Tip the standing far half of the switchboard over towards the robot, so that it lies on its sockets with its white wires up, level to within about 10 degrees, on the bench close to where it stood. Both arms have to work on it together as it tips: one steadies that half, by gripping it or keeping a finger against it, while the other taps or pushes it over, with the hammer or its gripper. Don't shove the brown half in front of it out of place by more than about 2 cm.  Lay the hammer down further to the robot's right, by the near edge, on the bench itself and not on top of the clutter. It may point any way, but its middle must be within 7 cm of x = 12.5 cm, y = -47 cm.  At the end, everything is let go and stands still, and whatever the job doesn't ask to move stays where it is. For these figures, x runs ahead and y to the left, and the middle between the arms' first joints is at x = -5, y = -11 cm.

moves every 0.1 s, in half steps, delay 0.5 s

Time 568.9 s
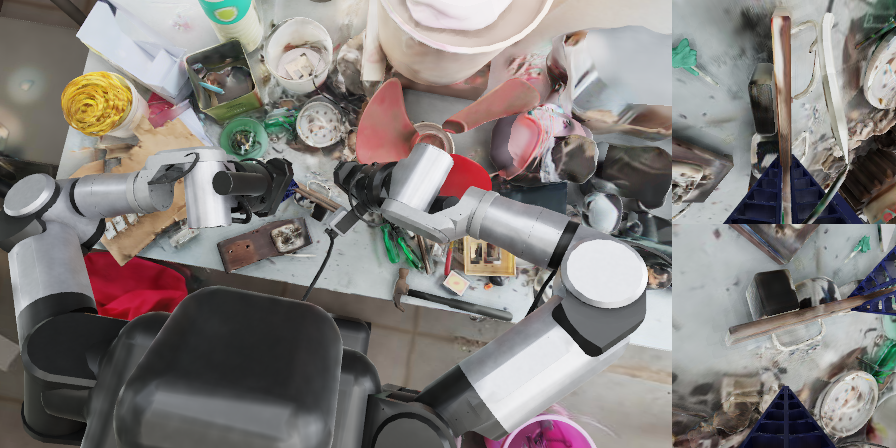C585 R498719297459590514428458555000e572623249 L475720296534592520546465582008e384664274

L511498513501506498493
R500502500 L510498511
R498502499 L510498511498504499493
L511498509
L508498510501504498493
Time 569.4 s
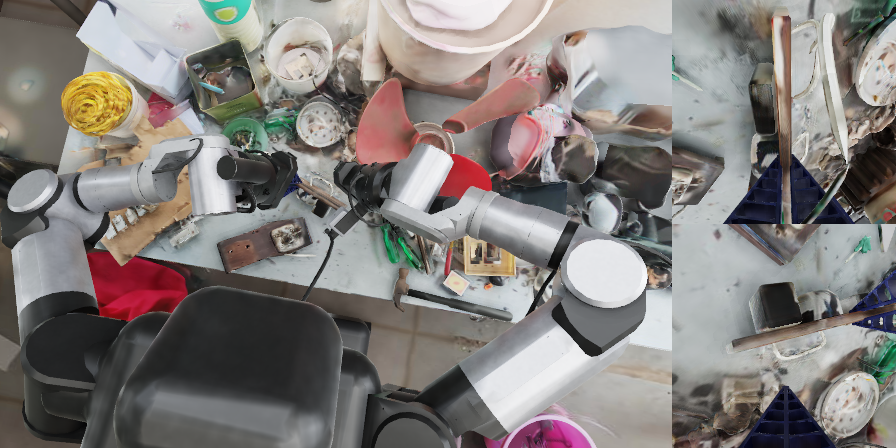C585 R498719297459590514428459555000e572623249 L477720299535592517550466580008e386664276

R499500497 L509496508
L508498507500504500493
L508498507
R499500497 L506498506
L505498503498504499493
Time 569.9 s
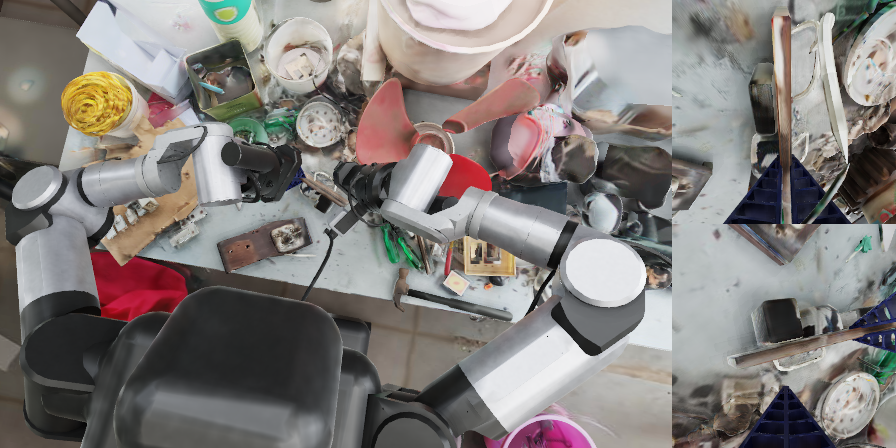C585 R498719297459590514428459555000e572623249 L479720302536592516553466578008e388663277

L507498504
R500500500 L506496506
R498502496 L505498503
R496502495 L504498500
R495502492 L504500500501502498493
